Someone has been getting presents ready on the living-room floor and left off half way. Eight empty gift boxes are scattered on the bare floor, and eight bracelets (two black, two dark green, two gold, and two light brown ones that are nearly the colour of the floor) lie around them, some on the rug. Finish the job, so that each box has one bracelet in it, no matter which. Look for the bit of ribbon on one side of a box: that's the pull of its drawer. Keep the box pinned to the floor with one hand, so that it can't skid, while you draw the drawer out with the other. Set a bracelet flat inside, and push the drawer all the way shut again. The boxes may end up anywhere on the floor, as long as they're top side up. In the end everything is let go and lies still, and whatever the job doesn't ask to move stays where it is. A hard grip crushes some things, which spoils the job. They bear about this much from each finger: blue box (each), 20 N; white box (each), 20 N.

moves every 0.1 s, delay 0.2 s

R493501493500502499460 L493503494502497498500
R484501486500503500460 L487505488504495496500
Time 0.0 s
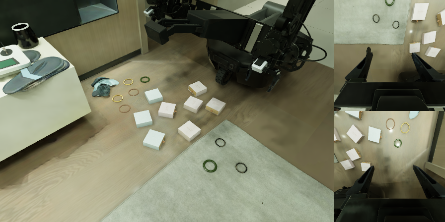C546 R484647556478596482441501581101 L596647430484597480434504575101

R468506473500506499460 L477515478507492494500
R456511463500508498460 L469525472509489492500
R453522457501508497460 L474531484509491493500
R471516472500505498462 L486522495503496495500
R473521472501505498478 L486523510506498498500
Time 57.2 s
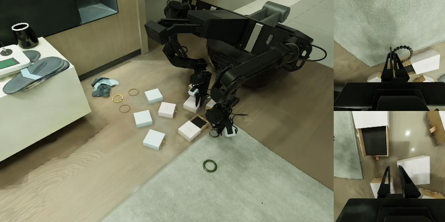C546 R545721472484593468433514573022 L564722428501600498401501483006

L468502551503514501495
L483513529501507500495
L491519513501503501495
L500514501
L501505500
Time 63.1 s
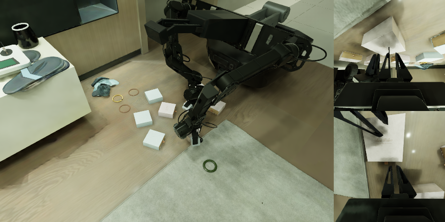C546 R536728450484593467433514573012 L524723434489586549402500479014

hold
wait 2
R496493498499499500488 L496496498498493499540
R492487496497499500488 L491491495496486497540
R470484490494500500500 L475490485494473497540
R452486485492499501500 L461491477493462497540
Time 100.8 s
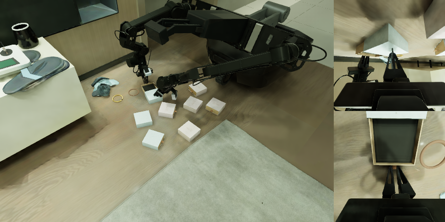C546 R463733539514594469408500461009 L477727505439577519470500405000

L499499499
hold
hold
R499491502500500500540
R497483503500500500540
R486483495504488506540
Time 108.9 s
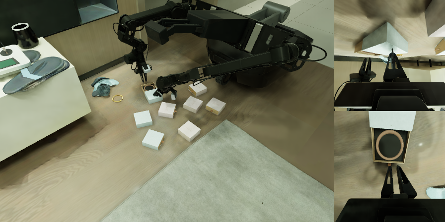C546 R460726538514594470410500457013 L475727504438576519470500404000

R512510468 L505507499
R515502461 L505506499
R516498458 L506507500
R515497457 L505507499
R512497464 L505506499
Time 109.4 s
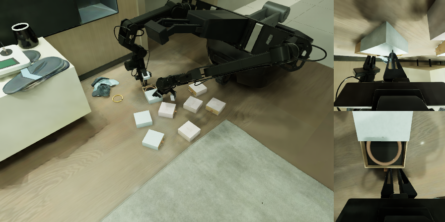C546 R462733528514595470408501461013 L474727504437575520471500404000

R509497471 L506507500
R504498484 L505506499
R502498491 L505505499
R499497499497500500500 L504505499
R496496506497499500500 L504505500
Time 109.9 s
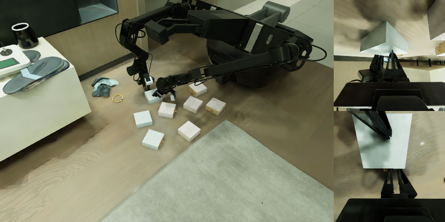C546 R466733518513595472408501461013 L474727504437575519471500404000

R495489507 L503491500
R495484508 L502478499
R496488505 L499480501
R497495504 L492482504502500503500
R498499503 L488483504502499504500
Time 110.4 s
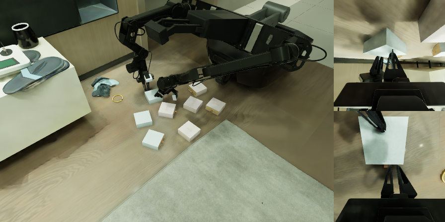C546 R466729518514594469408501461013 L478727503441579518470500405000

R499499503 L488483503502499504500
R499499503 L487483503502499505500
R499500503 L487484503502499505500
R499500502 L489487501501499504500
L494493499
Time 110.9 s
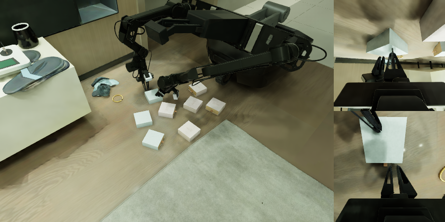C546 R465728519514594469408500460013 L479726505441578519469500405000

L497496499
L498498499
hold
hold
hold
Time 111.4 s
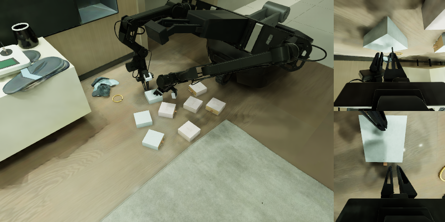C546 R465728519514594469408500460013 L476723504439577519470500405000

L503494498500500497540
L506489495499499494540
L516485478497498488540
L526485463496497482540
L534490451494497479540
L537493446493497478540
L536504454495498482525
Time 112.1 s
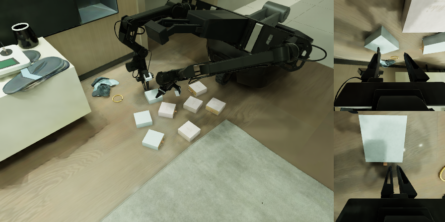C546 R465728519514594469408500460013 L484718495454588513473500404067

L531511462497499487510
L519518478498500493500
L510522493499501497500
L504515501
L503507501
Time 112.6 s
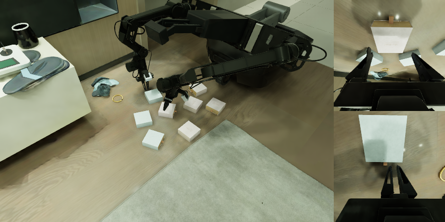C546 R465728519514594469408500460013 L496721477474596506476500403100

L501502499
L500501498
L500501498
L501501498
L501501499
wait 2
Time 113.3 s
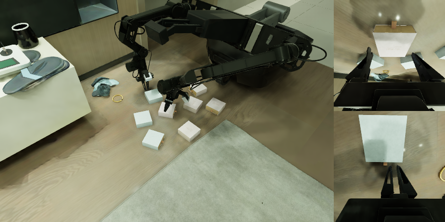C546 R465728519514594469408500460013 L497724478475597507475500403100

hold
L500505498
L500510497
L499511497
L501511501
L501509503
L500509501
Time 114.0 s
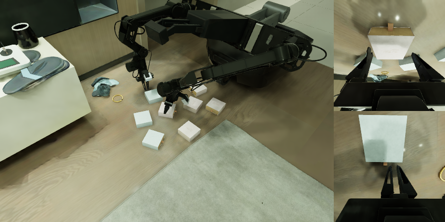C546 R465728519514594469408500460013 L497727476475597506476500403100

L500506501
L500502500
hold
hold
L500503501500501500495
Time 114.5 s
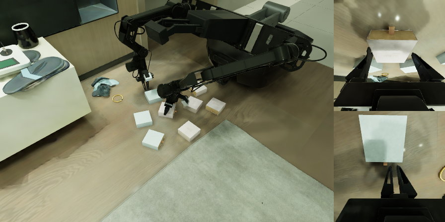C546 R465728519514594469408500460013 L497729476475597506476500403100

L500507501500501500495
L501506501500501499493
L501503501500500499493
L500500500500500500493
L499500500500500501493
L497492501500499500495
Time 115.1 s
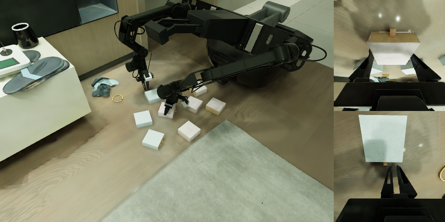C546 R465728519514594469408500460013 L497731477476597507475501403091

L495484502500499500495
L484487510500499500506
L471493516
L477505512
L491514506
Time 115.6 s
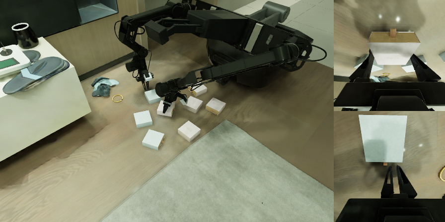C546 R465728519514594469408500460013 L493728478476597507474500403090

L498511500
L499505498
hold
hold
hold
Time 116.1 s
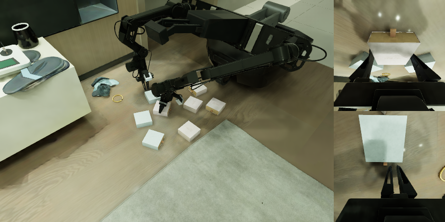C546 R465728519514594469408500460013 L489731480475597506475500403090

L500499501500500500514
L500499501500500500511
L499491501500500501507
L498483500
L498478501
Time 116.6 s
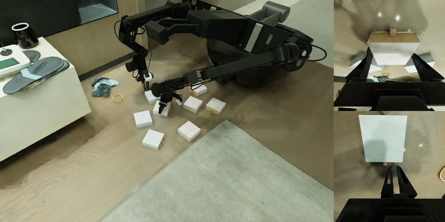C546 R465728519514594469408500460013 L489731481475597506475500403100

L497477498
L499486498
L500495499
hold
hold
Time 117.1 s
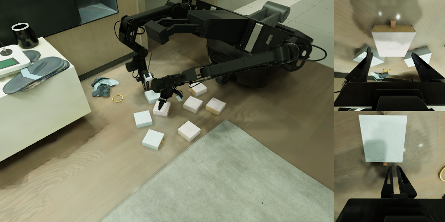C546 R465728519514594469408500460013 L489723481475596507475500403100

hold
R502494497500501499486 L503494499500499502500
R505487493501502498486 L506489499501500504500
R514482475502504496500 L522489495502501508500
R523481457502505495500 L536491489503501511500
R529483443500505494500 L545506490502501508500
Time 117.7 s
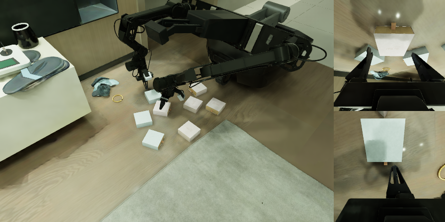C546 R466725518514595471407502462000 L491721481470595508476500403100

R529485439500505494500 L544518493501502505500
R532487440501505493500 L526521497
R533488441502505493500 L511520500
R528497448501504495500 L500510500
R525505456500503496500 L498503499
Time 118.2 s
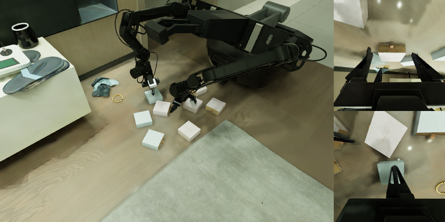C546 R478719497520595474405512471000 L505724477460591511476501403100

R514513475
R506517489
R500512497
R499505500
hold
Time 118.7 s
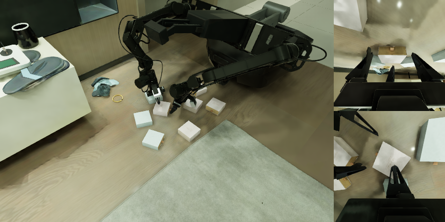C546 R487722480524594475405517476000 L505727477459591511476500403100

R499499498
hold
hold
hold
hold
hold
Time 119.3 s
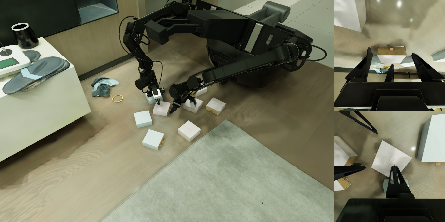C546 R487723480524594475405517476000 L505727477459591511475500403100

R499506499 L497511501500500500460
R498511499 L494522502500500500460
R498513501 L496522502500500499460
R501512503 L498516502500500499460
R501509502 L498506501500500500460
R500508501 L499502500500500500470
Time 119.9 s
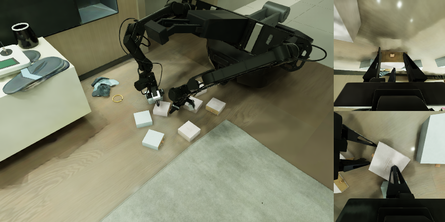C546 R486726479523594474404517476000 L503733478459591511475500403046

R500507502 L500500501500500500485
R500507502 L501500501
R500507503 L507499498
R500506503 L513499496
R500506503 L524499493
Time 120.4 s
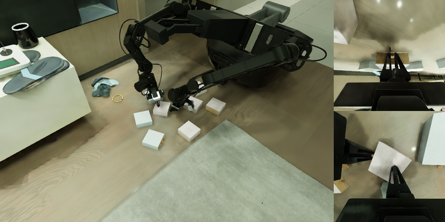C546 R486727479524594475405518476000 L503734477459591511475500403010

R500507503 L533500492
R500507503 L538500491
R500507503 L539500491
R500506503 L532500492
R500506503 L524500494
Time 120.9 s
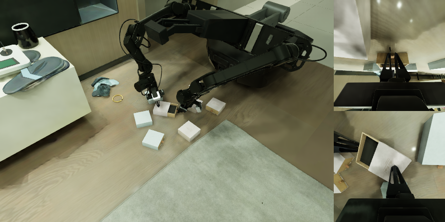C546 R486727479525594475405518476000 L516734474458590511475500403010

R500497502 L510500497
R500488501 L500499500
R501490501 L498499501
R502494499
R502499501
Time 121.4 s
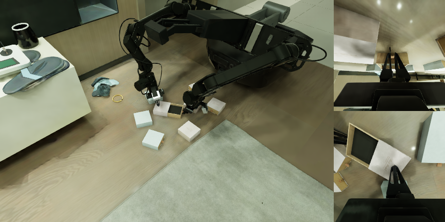C546 R486726480524594475405518476000 L522734473459590511475500403010

R503500502
R503500501
R503500501
R502500501
hold
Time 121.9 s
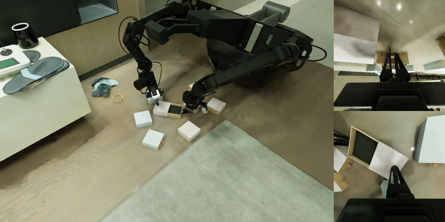C546 R485724479523594474405517476000 L522734473459591511475500403010

hold
hold
R495495503501501501540 L503492499500500500514
R489490507502502502540 L505484498500500500514
R468490513502504503540 L515477485500499501509
R448494518502507504540 L524475472
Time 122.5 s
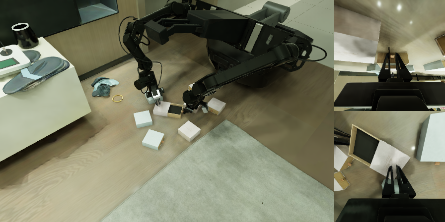C546 R486723481523594476404518476021 L523733473460591511475501403018

R434501526503509507540 L530479465
R433504528504508507524 L530482466
R433505528504508507508 L523486475500499500500
R432504527504509507500 L517490481
R432505528503509507500 L509495490
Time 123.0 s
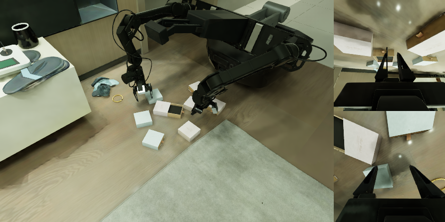C546 R462723491514597478401512488083 L534723461459591511475500403023

R433505528503508508500 L503498495
R440511525503507507500 L499499498
R449518522502505505500 L499499498
R469522514501502503500
R485522508
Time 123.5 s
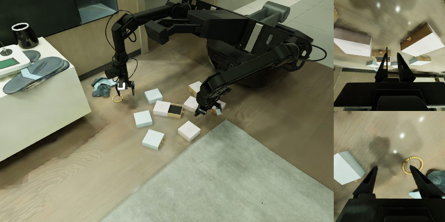C546 R432726503502598482400502503084 L538721457460591511475500403023

R496512501
R497504500
R497499499
R496498498
R497498499
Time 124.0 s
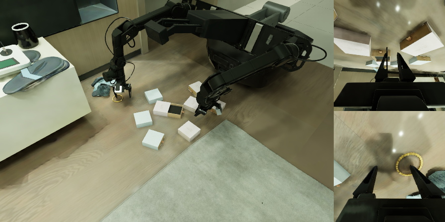C546 R428734507501599483400501504084 L537721457459591511476500403023

R497498499
R497499499
R498499500
hold
hold
hold
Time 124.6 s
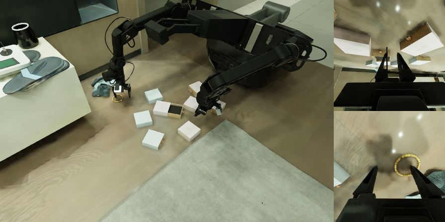C546 R427733506500598482400501504084 L537721457459591511476500403023

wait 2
R498506501501500500460
R496511502501500500460
R497511501500500500460
R500510502500500499460
R501506500500500500462
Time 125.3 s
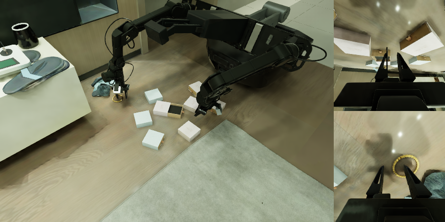C546 R425735506499598483400500504044 L537721457459591510476500403023

R499504500500500500479
R501502500500500500494
R500501500500500500494
R502493500500500500494
R503485499
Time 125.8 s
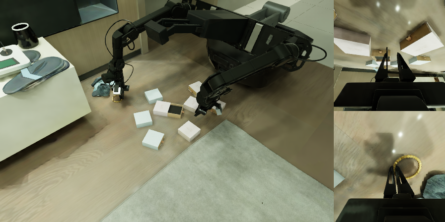C546 R425736506500598482400501504006 L537721457459591510476500403023

R520483494500497500494
R535484487500493500494
R557488482500490497494
R566490481500489497494
R570490481500488497494
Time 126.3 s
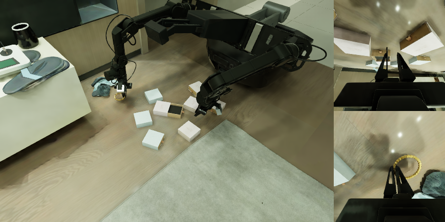C546 R433730503499599483400499498006 L537721457459591510476500403023

R570490481499488497494
R569489481499488497494
R570490482499488497494
R570489481499488496494
R569489480499488497494
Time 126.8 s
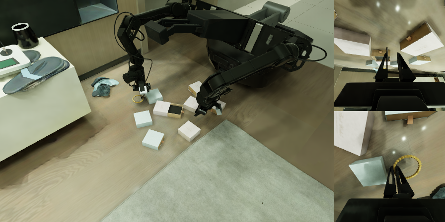C546 R464725495505599484403501477006 L537721457459591510476500403023

R570489481499488497494
R570489481499488497494
R568489480498488497494
R567488479498488497494
R560496482498490498494
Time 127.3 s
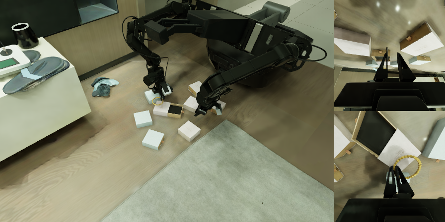C546 R495720486510598484409503458006 L537721457459591510476500403023

R552504484498493498494
R529513491499497499494
R512518495
R501512497
R498506499
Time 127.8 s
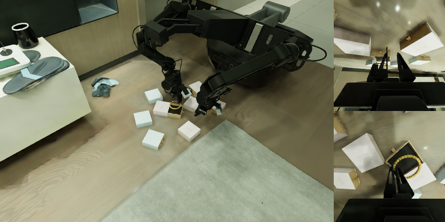C546 R518721480515598485415505447006 L537721457459591510476500403023

hold
R501500498
R500500498
R500499498
hold
hold
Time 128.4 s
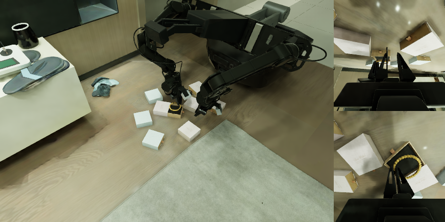C546 R518724479515598484415504447006 L537721457459591510476500403023

hold
R503503499
R505506499501499499494
R505511500
R503513500
R498512502
R496510503
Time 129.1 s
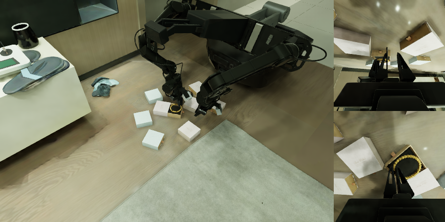C546 R519726478516597484415505447006 L537721457459591510476500403023

R497506502
R498503501
hold
hold
hold
